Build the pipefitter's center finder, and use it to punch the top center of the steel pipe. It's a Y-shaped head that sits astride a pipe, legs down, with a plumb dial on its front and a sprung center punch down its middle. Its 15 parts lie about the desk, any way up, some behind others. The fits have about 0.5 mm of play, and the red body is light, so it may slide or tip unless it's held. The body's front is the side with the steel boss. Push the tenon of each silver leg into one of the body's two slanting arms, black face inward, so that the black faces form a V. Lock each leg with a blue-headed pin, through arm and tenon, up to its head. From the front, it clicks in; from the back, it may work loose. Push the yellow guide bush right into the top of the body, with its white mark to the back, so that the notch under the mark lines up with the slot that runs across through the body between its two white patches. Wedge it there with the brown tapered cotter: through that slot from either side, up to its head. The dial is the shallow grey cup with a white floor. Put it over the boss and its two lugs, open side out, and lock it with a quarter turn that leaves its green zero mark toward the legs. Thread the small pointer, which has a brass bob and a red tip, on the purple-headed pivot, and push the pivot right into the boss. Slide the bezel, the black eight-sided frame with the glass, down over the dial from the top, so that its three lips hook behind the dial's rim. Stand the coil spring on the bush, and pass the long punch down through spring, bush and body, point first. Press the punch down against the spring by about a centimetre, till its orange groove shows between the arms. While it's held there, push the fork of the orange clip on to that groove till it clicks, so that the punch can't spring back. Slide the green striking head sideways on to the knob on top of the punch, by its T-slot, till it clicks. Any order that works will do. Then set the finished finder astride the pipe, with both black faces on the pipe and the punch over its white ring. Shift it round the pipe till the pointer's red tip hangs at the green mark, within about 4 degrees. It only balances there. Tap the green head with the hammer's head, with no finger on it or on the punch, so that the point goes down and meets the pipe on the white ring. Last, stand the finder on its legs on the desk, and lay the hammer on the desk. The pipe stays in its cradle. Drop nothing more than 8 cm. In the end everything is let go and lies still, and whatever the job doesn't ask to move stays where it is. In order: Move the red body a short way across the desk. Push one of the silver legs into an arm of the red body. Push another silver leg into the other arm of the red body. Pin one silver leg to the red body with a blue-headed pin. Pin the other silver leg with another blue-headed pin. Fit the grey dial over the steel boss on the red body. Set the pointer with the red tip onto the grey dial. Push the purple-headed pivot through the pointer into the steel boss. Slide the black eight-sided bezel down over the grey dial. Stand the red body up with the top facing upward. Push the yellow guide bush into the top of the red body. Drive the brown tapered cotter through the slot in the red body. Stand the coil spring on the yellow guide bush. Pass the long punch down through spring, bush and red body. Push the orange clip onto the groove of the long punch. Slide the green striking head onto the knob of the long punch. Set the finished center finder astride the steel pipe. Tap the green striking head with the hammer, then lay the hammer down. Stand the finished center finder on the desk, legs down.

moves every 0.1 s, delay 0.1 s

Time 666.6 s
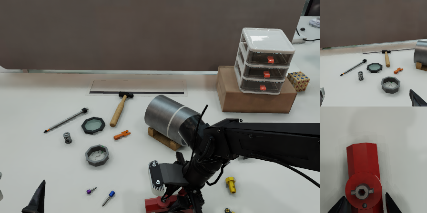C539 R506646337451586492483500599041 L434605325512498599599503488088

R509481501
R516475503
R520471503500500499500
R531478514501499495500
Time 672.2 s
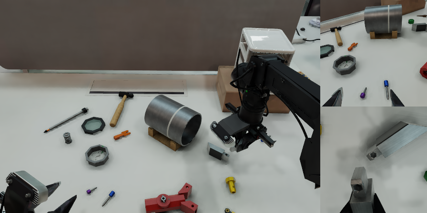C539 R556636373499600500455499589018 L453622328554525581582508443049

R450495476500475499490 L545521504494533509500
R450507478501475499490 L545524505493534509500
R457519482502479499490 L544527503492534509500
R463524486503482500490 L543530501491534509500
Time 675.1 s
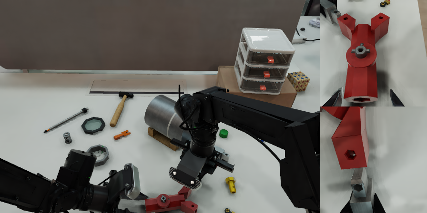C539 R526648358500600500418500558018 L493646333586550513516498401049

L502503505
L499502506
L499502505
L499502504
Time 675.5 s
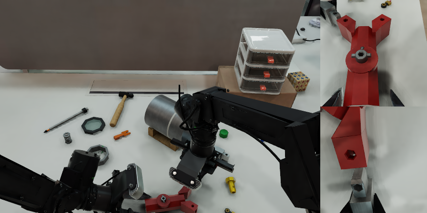C539 R526648358500600500418500558018 L494647333586550513516499401049

L499502503500498501460
L499502502500499501460
L499502502500499501466
L499502502500499501469
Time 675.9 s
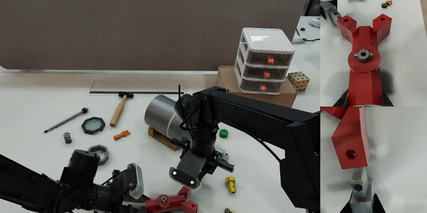C539 R526648358500600500418500558018 L494647333586550513516498401032

L499502502500499501469
L499502502501499501469
L499502502
L499502502
L499502502
L499502502
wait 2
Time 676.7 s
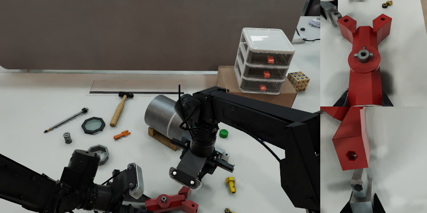C539 R526648358500600500418500558018 L494647334586550514516499401032

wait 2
R498501499500499500490
R496501498
R495501497500498499490
R494501496500497499490
R494501497
R495501498
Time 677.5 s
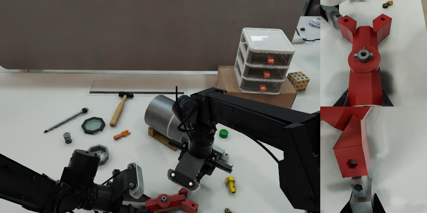C539 R525648357500600500417500556018 L495647334586550514517499401032

R498501499
R498501499
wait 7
R500501501
R501501501
R502502501
R502502502
R502502501
R502502501500500501490
R502502501
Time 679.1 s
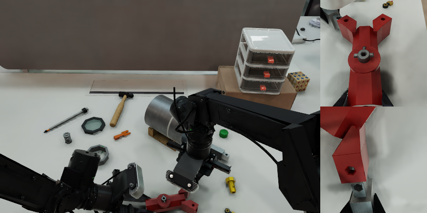C539 R524648356500600500417500556018 L495647334586550514517499401032

hold
hold
hold
hold
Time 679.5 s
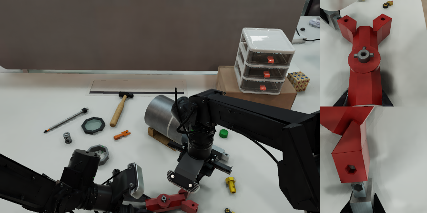C539 R525649357500600500417500556018 L495647334586550514517499401032

hold
hold
R498499498
R495499496
R495498496500499500490
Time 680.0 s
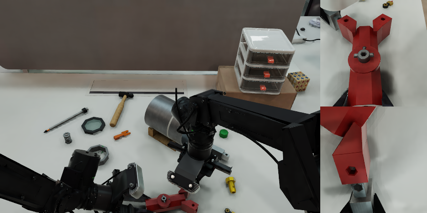C539 R525649356500600500417500555018 L495647334586550514517499401032

R495498496
R496499495
R496499495
R496499495
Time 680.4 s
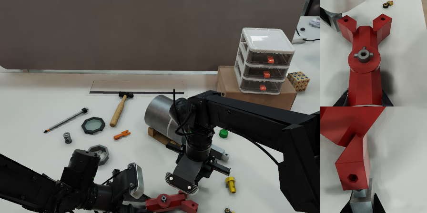C539 R524648355499600501416499554018 L495647334586550514517499401032

R495499494501501499490
R495499494
R496499494
R497498495
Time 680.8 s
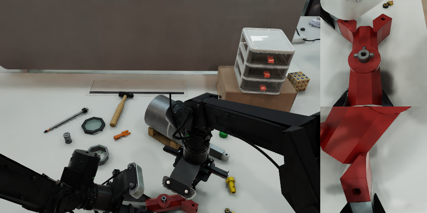C539 R522648353500600501416500554018 L495647334586550514517499401032

R496498495
R494499494
R494499494
R494499494
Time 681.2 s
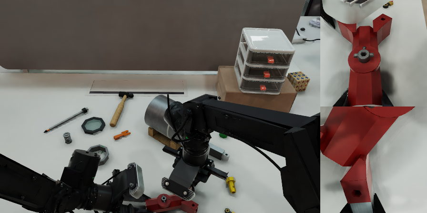C539 R522648353502600503417500555018 L495647334586550514517499401032

R494499494
R494499494
R494499494
R494499494
R494499494
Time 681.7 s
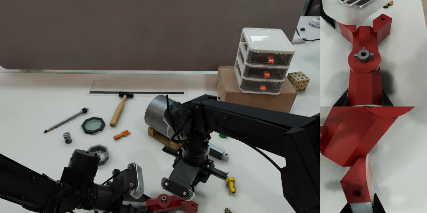C539 R522648353502600504417500556018 L495647334586550514517499401032

R495500494498499502490
R495500495498499502490
R494500495498499502490
R494500495498499502490
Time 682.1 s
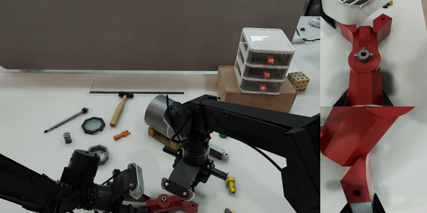C539 R522648353502600504417500556018 L495647334586550514516500401032

R498500498499499501490
R502501501499500500490
R502501500499500500514
R501501500499500500510
R502501501500500500507
R507501507503501498500
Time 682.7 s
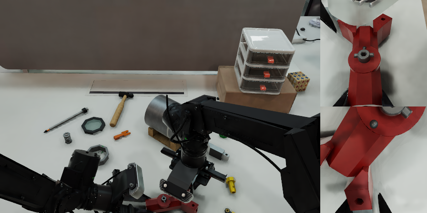C539 R520648350500600500417500555027 L495647334586550514517499401032

R509501509503501497500
R509501509503501497500
R508497507502501497500
R506494503
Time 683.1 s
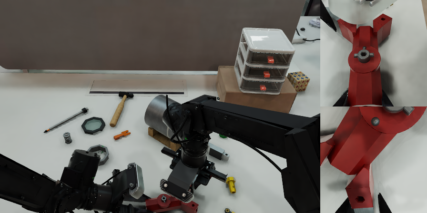C539 R521648351501600502417500555027 L495647334586550514517499401032

R502486500
R500480498
R502475498501506500500
R506475496500513501500
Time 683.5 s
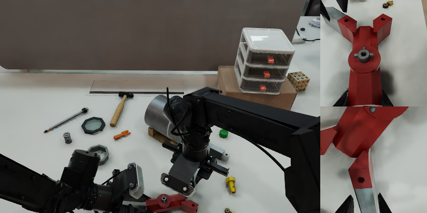C539 R522642352501600502417500556027 L495647334586550514517499401032

R509483496500525502500
R509489496500533503500
R510496496500539504500
R510499496500543504500
